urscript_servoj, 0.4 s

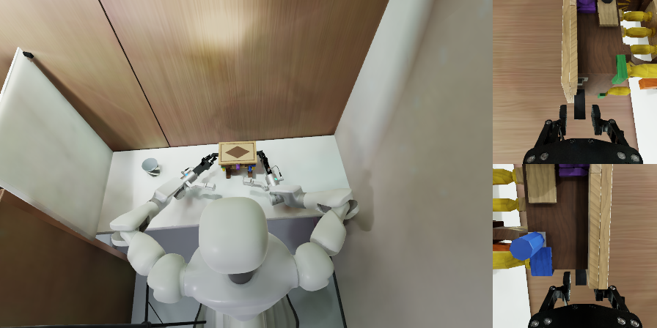R joints 82 38 -125 -93 22 36 -48, 615 -135 149, 97 22 1, -1 0 100, 29. L joints -71 43 107 -69 13 -16 32, 623 119 149, 68 -73 0, 0 0 -100, 31. Camera -136 -29 1298, 52 -2 -85, -7 -100 -3
servoj([1.4250, 0.6605, -2.1730, -1.6158, 0.3813, 0.6247, -0.8425]) # right
rq_move(149) # right
servoj([-1.2479, 0.7569, 1.8713, -1.2065, 0.2233, -0.2854, 0.5627]) # left
rq_move(143) # left

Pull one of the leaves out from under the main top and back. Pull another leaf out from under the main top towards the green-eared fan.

servoj([1.4216, 0.6298, -2.1677, -1.5632, 0.3832, 0.6007, -0.8242]) # right
rq_move(147) # right
servoj([-1.2471, 0.7200, 1.8659, -1.1672, 0.2123, -0.2872, 0.5535]) # left
rq_move(147) # left
